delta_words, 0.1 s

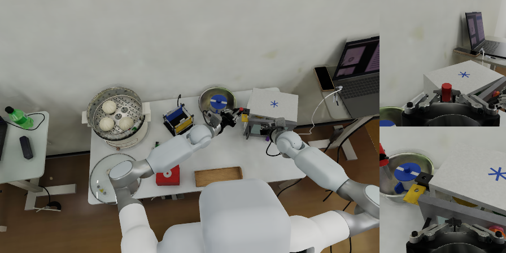R 349 1226 594, -13 74 66, 98 -1 20, 0. L 227 1126 629, 69 35 63, 68 -1 -74, 18. Camera 1409, -2 90 43, 100 2 0

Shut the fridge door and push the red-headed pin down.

R left 3 away 19 tipaway 0 L right 38 down 5 away 38 tipaway 1 cw 1 close 18
